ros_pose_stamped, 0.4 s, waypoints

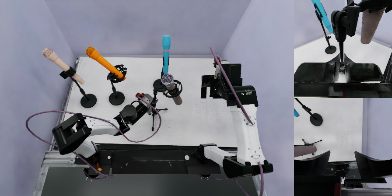R 253 -310 321, 68 -9 -73, -3 -99 10, 86. L 272 -40 209, 71 -70 6, -70 -71 0, 9. Camera -156 9 966, 50 0 -87, 0 -100 0
right_pose: {position: {x: 0.2533, y: -0.3100, z: 0.3208}, orientation: {x: 0.930, y: 0.002, z: 0.365, w: 0.051}}
right_gripper: {position: 0.0862}
left_pose: {position: {x: 0.2721, y: -0.0401, z: 0.2094}, orientation: {x: 0.636, y: -0.259, z: 0.672, w: 0.277}}
left_gripper: {position: 0.0088}

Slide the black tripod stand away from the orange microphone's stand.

right_pose: {position: {x: 0.2242, y: -0.2738, z: 0.3430}, orientation: {x: 0.907, y: 0.058, z: 0.416, w: 0.033}}
right_gripper: {position: 0.0738}
left_pose: {position: {x: 0.2710, y: -0.0380, z: 0.2028}, orientation: {x: 0.644, y: -0.262, z: 0.664, w: 0.274}}
left_gripper: {position: 0.0481}
